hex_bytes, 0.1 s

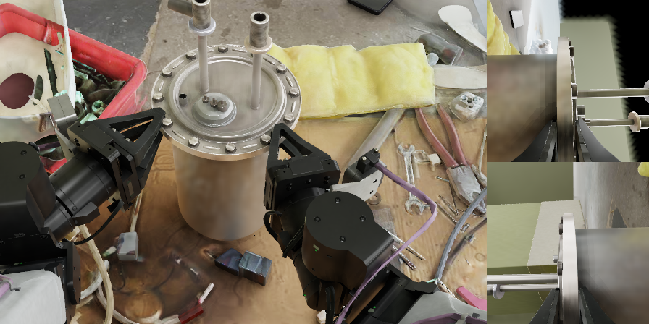R 42 549 428, -23 2 97, -2 100 -2, 13. L -99 547 449, 64 0 77, 1 -100 -1, 13. Camera 784, 0 81 59, 100 0 0

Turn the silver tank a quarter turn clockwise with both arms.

7C27F97D77FC8DD7F9FFF83E7FA8278077187FFFFF
